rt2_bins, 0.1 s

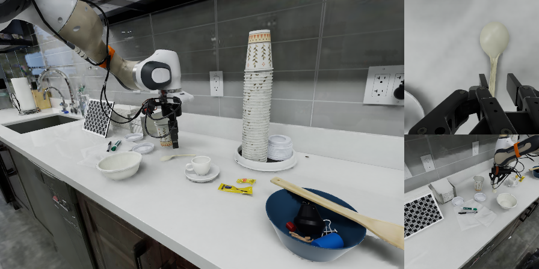R 688 -6 63, -3 0 -100, 69 72 -2, 29. Camera 146 -567 361, 75 58 -33, 59 -80 -6

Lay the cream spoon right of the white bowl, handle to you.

0 128 128 124 128 128 128 173
